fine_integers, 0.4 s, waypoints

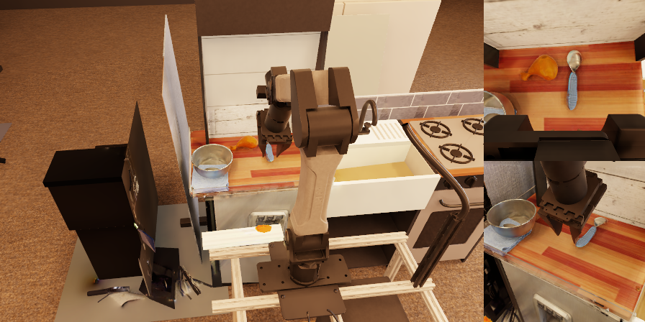R 336 16 65, 41 6 -91, -2 -100 -8, 36. Camera -415 188 711, 75 -9 -66, -12 -99 0
33585,1602,6513,-30040,621,-6360,3647

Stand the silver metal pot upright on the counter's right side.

34565,8977,8879,-29197,688,-6495,3604
